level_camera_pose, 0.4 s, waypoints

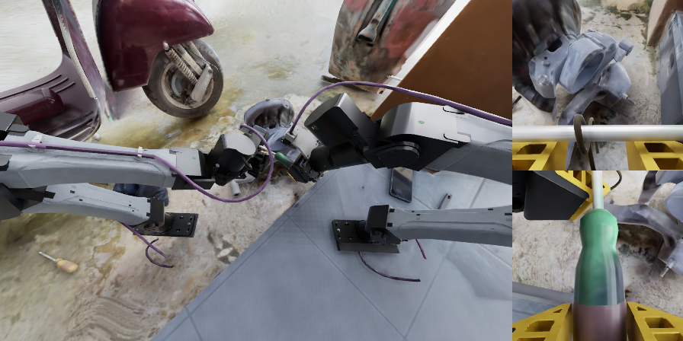R 101 370 221, -43 85 31, 60 1 80, 30. L 6 396 290, 54 48 69, 80 -5 -59, 34. Camera 736, -2 87 49, 100 2 0
R525593305457585531560501580030 L501599323554548569580495441034

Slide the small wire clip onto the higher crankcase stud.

R525593305457585531560501580009 L501600323554549569580496440033
